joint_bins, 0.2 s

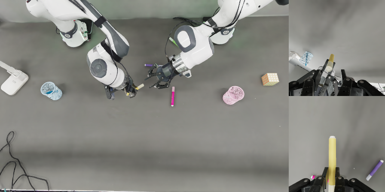R joints 35 24 4 -104 22 130 101, 468 -52 178, -16 30 -94, -95 -29 7, 14. L joints 21 32 -74 -126 -72 182 -100, 454 27 225, 19 -75 -63, 75 53 -40, 41. Camera 832 34 1057, -34 -4 -94, -1 100 -4

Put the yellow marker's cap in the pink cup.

128 128 128 128 128 128 128 1 128 128 128 128 130 128 126 123
